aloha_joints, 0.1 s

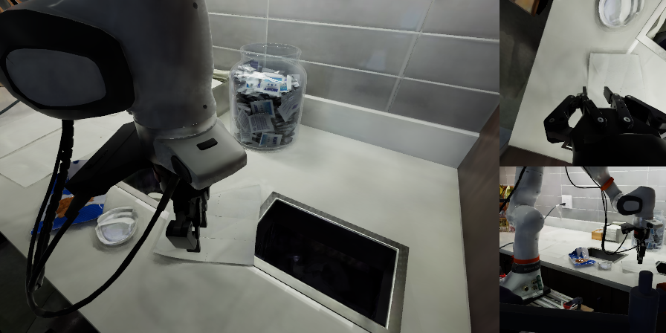R joints -16 12 -27 -129 9 140 9, 393 -368 65, -1 0 -100, 86 52 -1, 44. Camera 233 -577 399, 66 44 -61, 57 -82 2
[-0.281, 0.208, -0.471, -2.248, 0.153, 2.436, 0.155, 0.50]

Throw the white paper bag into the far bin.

[-0.293, 0.265, -0.453, -2.243, 0.199, 2.482, 0.125, 0.51]
